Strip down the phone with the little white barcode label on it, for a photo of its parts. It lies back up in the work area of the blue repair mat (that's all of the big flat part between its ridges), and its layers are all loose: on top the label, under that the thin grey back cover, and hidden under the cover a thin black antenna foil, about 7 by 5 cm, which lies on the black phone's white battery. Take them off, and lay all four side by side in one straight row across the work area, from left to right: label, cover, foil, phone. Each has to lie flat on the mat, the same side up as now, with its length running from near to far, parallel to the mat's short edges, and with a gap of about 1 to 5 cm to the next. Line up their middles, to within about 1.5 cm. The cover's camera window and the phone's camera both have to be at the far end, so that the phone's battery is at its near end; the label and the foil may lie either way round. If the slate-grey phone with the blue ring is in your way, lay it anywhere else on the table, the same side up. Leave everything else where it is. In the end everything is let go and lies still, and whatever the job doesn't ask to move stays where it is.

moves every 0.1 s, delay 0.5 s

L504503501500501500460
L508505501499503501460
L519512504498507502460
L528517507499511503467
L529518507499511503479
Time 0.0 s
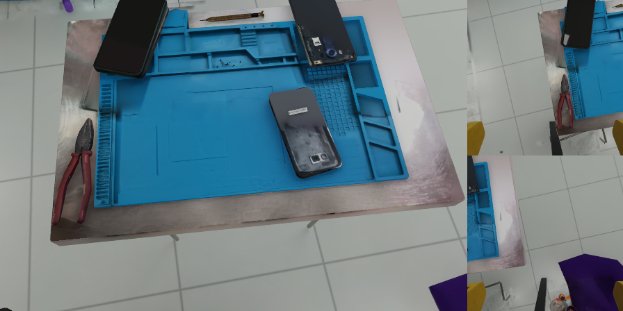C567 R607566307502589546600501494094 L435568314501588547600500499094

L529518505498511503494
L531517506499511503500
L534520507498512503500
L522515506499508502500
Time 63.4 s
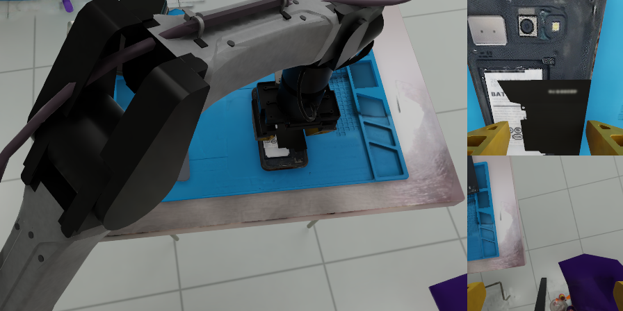C567 R607566307502589546600501494094 L527642320496600498599505515054

L499501499499500500494
L498501499499500501494
L498501499499500501494
L498501499499500501495
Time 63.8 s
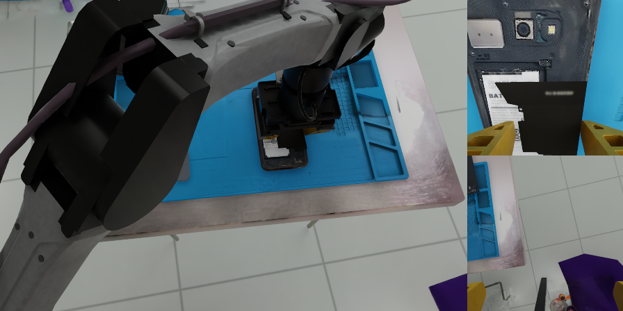C567 R607566307502589546600501494094 L527642321497600499599504515046

L499501500500500500495
L500497500501500499507
L500492500
L501479501503500497500
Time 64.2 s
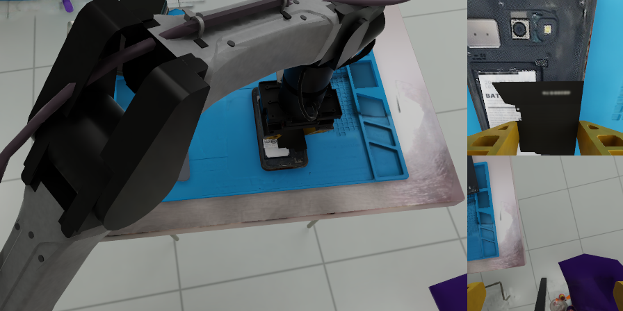C567 R607566307502589546600501494094 L527642321497600498599503515041

L504467504505500494500
L501462505506500493500
L497458506507501492500
L483459506507502493500
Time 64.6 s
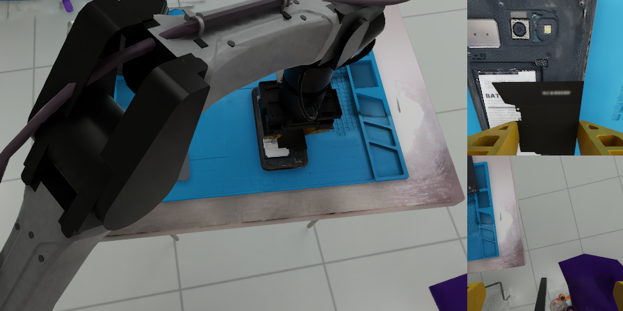C567 R607566307502589546600501494094 L528642321497600498599503515041

L470464509507502493500
L463470511506501494500
L460473510506502495500
L461475509506503496500
L467475507506504496500
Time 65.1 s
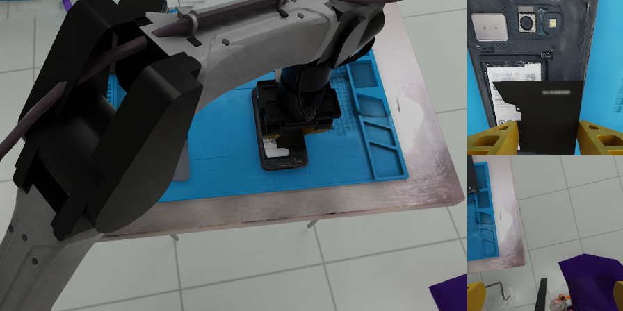C567 R607566307502589546600501494094 L526640320498600499599502514041

L478482506505503496500
L487490504503503498500
L494490502503503498500
L497493502502502498500
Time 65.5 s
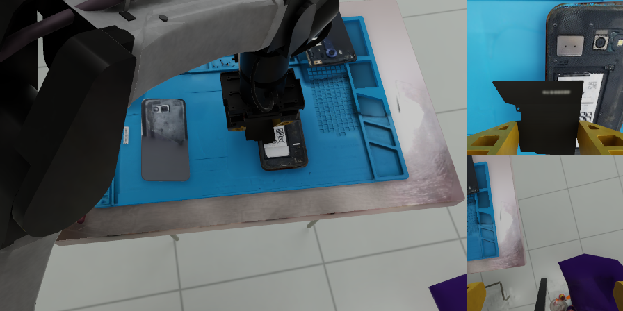C567 R607566307502589546600501494094 L513638322499600500599500515041

L497497502502501499500
L498500502501500499500
L497502501500500500500
L497504501
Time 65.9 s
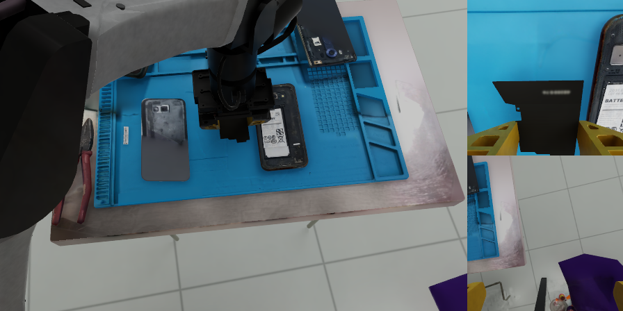C567 R607566307502589546600501494094 L506638323499600500599501513041

L497504501500500500500
L497504501500500500500
L497503501500500501500
L497502502
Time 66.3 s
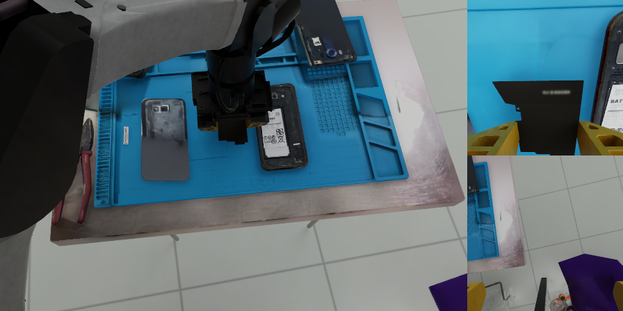C567 R607566307502589546600501494094 L505639322499600499599502512041

L498499503
L498496503
L499495504
L499495503
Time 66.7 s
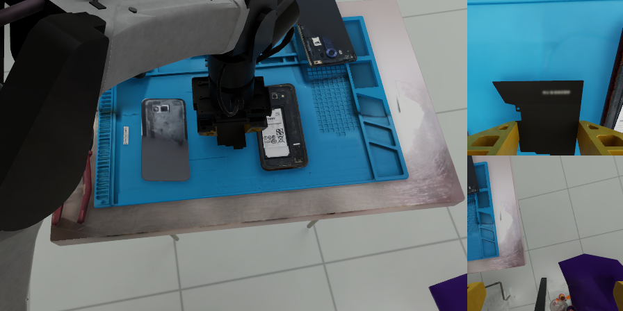C567 R607566307502589546600501494094 L505642322497600497599504512041

L499495503
L499495504
L499495503
L499496503
L498496503
L498496503
L499496503
L499496503
L499496502
L499496502
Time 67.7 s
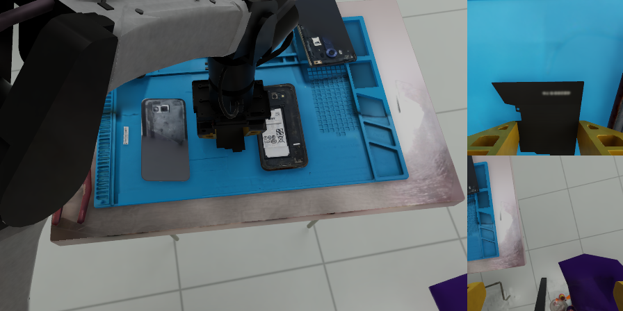C567 R607566307502589546600501494094 L504644321496600496599504511041

L499496502
L500496501
L501496499
L503497498
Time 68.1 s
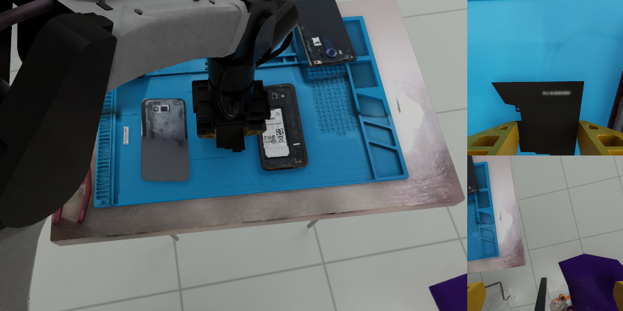C567 R607566307502589546600501494094 L504644321496600497599504511041

L503497498
L503498498
L502499498
L502500498
